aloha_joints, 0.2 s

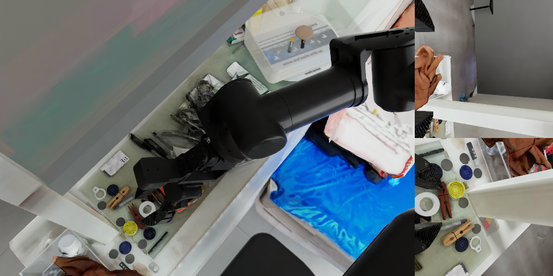R joints -41 -46 67 -118 -55 46 -7, 391 2 22, 34 58 -74, 87 -49 1, 47. L joints 72 11 7 -149 10 -3 0, 271 232 172, 96 -12 -25, -12 -99 1, 105. Camera 180 36 773, 26 -31 -91, -76 -65 0
[1.254, 0.199, 0.123, -2.604, 0.171, -0.048, -0.007, 1.00, -0.712, -0.802, 1.176, -2.065, -0.954, 0.810, -0.119, 0.45]

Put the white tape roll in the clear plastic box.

[1.254, 0.199, 0.123, -2.604, 0.171, -0.048, -0.007, 1.00, -0.705, -0.805, 1.174, -2.067, -0.965, 0.810, -0.130, 0.03]
